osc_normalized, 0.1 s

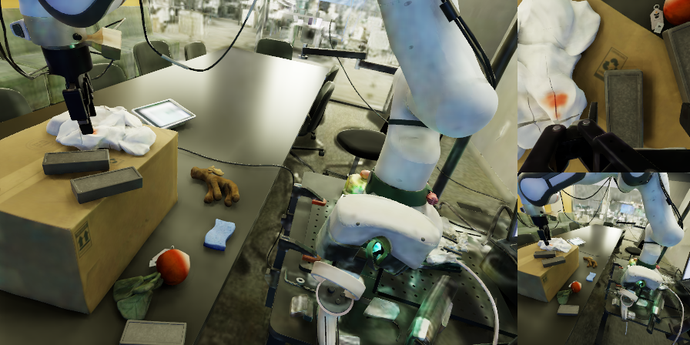R 665 158 374, -7 -12 -99, -59 81 -5, 76. Camera 190 656 678, 16 -84 -52, -95 -27 15

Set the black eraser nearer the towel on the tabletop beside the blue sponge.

[0.022, 0.023, -0.022, 0.001, 0.004, 0.016, -0.69]
